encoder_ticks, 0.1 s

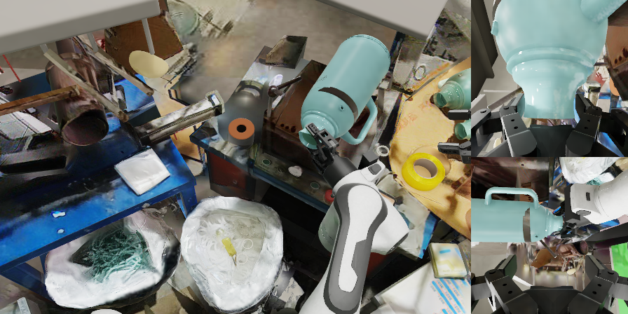R joints 8 -10 -31 -111 54 95 33, 537 -339 506, 30 80 -52, -94 35 0, 85. L joints 73 -73 -98 -98 20 133 -58, 602 -84 340, 81 58 -7, -3 -9 -100, 64. Camera 20 24 1147, 52 8 -85, 14 -99 0
2135,1937,1697,785,2661,3132,2427,85,2879,1220,932,933,2274,3556,1391,64

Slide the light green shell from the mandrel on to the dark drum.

2135,1937,1697,785,2661,3132,2427,85,2867,1224,933,920,2273,3557,1392,85
